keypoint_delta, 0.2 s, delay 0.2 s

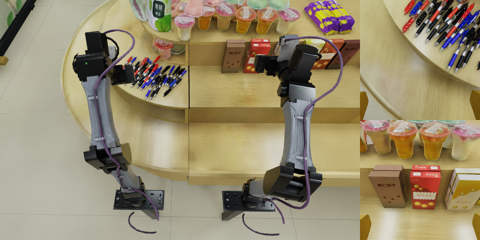R 326 549 582, -1 32 95, 100 -2 1, 93. L -251 593 530, -9 83 56, 99 0 15, 93. Camera 944, -2 86 51, 100 2 0

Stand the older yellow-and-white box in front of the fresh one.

R498507491502508501511513493 L500500500505499500496499499
